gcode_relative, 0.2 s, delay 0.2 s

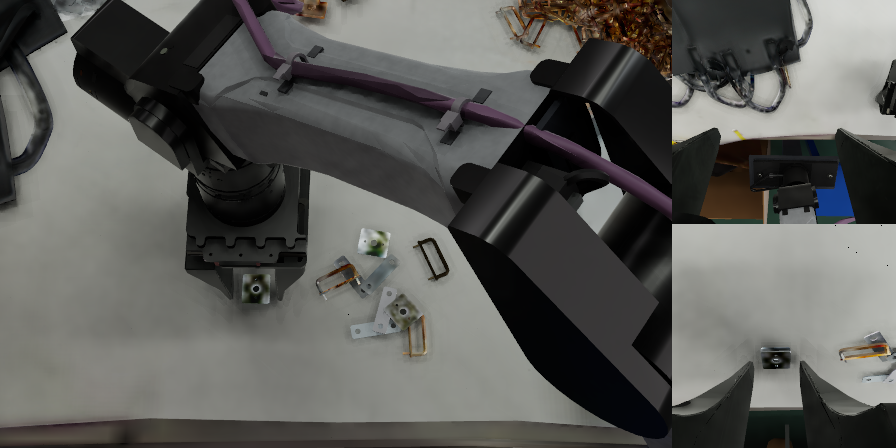R 210 71 17, -1 0 -100, -2 -100 0, 34. L 270 305 307, 44 0 -90, 2 -100 1, 87. Camera 0 -2 703, 35 2 -94, 0 -100 -2

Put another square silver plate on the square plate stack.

T1 G91 G1 X4.7 Y2.3 Z20.2 A1.5 B-0.9 C-0.2 S34.6
